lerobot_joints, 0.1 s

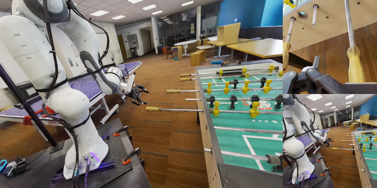R joints 27 -4 6 -160 -107 135 9, 426 131 189, 77 -31 -55, -61 -60 -51, 88. Camera 139 -528 562, 32 85 -42, 88 -42 -19
{"j1.pos": 27.0, "j2.pos": -3.9, "j3.pos": 6.3, "j4.pos": -160.1, "j5.pos": -106.7, "j6.pos": 135.1, "j7.pos": 8.9, "grip.pos": 99}

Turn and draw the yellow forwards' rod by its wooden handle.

{"done": true}
